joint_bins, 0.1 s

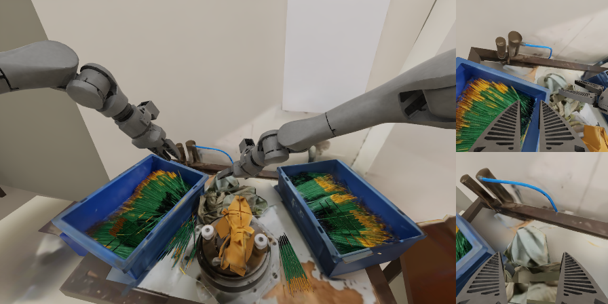R joints 34 -28 -134 -97 141 -1 -25, 510 -1 115, 53 32 -79, 27 -94 -19, 116. L joints -31 71 98 -100 -133 55 29, 458 226 252, 41 -31 -85, -20 -95 25, 35. Base. Camera -116 26 636, 85 -1 -53, 0 -100 2

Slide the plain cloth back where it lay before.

137 121 128 118 128 123 123 248 128 128 128 128 128 128 128 76 128 128 128
